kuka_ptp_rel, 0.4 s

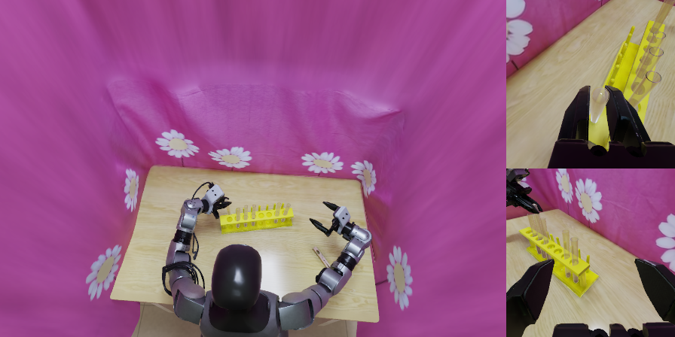R joints -48 -43 -30 47 7 3 92, 358 -249 192, 59 78 -19, 80 -61 -2, 82. L joints -57 37 -10 15 -13 45 -57, 396 95 147, 48 -71 -52, -82 -57 3, 14. Camera -97 -26 1172, 54 3 -84, 7 -100 1

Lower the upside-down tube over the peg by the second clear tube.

L: PTP_REL {A1 0.16, A2 -0.06, A3 0.01, A4 -0.15, A5 -0.01, A6 0.03, A7 0.07}
L: GRIP(0.0)
